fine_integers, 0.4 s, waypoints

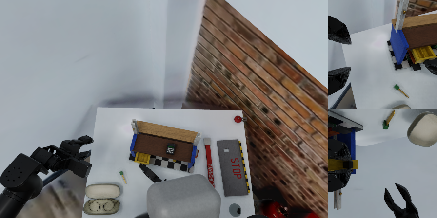R 287 128 123, 63 77 1, -1 -1 100, 16. L 350 350 225, 40 -29 -87, -80 35 -49, 47. Camera 75 47 1248, 41 -1 -91, 1 -100 2
28686,12833,12251,6493,18164,18293,1588,35044,34985,22519,-15337,24200,-7134,4696

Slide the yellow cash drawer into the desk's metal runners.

30548,12492,12308,6474,18166,18332,0,35057,34975,22537,-15331,24200,-7133,4767
